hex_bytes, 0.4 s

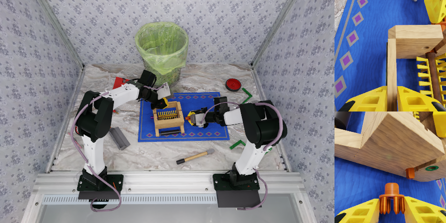R 120 819 434, -84 50 23, -12 -58 80, 24. L -11 776 499, 67 74 9, 15 -2 -99, 8. Camera 853, -1 87 50, 100 1 0

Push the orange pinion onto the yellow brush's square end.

8007F980380080D805FFF7FE7FA7FD81B8007F8FFF
